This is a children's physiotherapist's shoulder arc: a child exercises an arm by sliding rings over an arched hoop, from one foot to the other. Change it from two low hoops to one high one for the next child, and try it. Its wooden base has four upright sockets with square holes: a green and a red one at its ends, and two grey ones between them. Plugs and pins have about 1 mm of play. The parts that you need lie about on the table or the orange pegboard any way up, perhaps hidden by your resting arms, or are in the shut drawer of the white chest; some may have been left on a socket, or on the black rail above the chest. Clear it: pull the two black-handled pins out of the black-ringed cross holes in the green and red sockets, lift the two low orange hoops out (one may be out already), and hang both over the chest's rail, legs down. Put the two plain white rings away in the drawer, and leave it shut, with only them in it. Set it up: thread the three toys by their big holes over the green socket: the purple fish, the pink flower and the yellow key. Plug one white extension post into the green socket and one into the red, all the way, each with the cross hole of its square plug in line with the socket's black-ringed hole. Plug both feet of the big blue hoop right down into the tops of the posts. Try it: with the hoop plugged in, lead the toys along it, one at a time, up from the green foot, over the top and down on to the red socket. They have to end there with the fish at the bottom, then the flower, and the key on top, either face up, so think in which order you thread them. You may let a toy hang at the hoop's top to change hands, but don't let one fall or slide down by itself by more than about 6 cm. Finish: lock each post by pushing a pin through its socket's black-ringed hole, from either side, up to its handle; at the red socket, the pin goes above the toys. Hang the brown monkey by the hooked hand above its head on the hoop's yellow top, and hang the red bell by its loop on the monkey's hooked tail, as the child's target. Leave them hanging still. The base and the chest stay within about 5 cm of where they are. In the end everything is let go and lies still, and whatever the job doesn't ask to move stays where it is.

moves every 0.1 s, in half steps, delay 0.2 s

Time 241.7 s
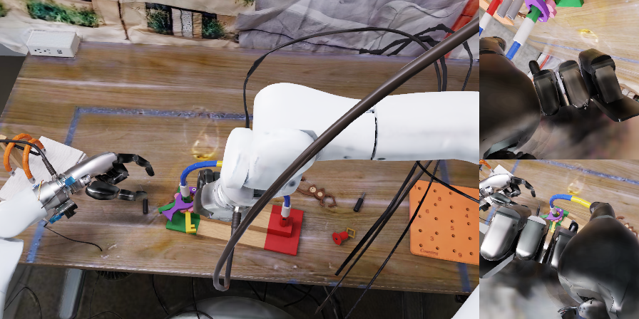C558 R500678358505557582555430545031e584602314 L448730380585549482521499598042e390709270

R539488509489514533500 L504492496496474500500
R545496510491518533500 L506490496496468498500
R549504512491522533500 L507488491496466498500
R553506514490524531500 L509490491496464498500
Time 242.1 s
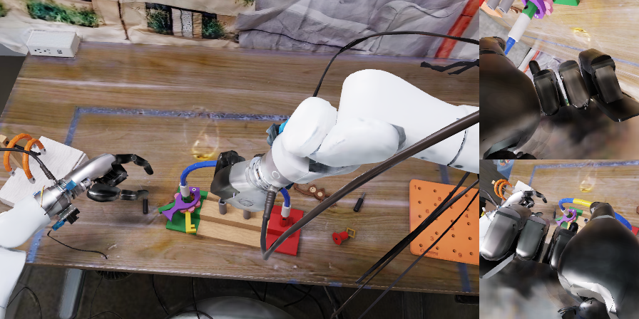C558 R506675359497564577574450544031e601611303 L448729380587549495504502600042e391710260

R559512515492526529500 L511490493496464498500
R563516515494528527500 L515492493496464498500
R567522513494530525500 L519496492500466496500
R569526510492532523500 L527500490502466496500
